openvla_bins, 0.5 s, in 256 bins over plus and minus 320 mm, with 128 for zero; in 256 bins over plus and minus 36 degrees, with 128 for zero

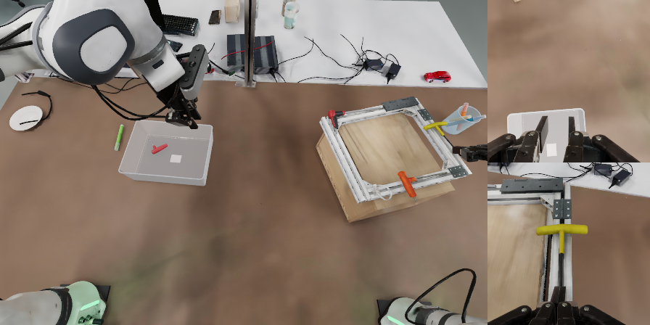R 656 -38 689, -14 -15 98, 97 -21 10, 3. L -132 -111 602, 25 48 84, -17 87 -45, 27. Camera 864, 0 -43 -90

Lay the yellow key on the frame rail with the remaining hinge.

128 128 128 128 129 128 89 128 128 128 128 128 128 77
